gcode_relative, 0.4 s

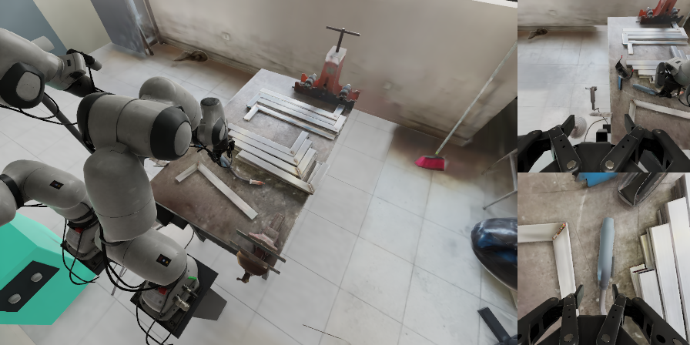R 516 -74 82, 1 -1 -100, 95 -32 2, 56. L 351 266 411, 50 -1 -86, 0 -100 0, 89. Camera 1 -559 971, 49 28 -83, 49 -87 0

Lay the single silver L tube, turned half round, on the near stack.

T1 G91 G1 X-38.1 Y-2.7 Z-4.1 A0.0 B0.0 C1.1 S56.6
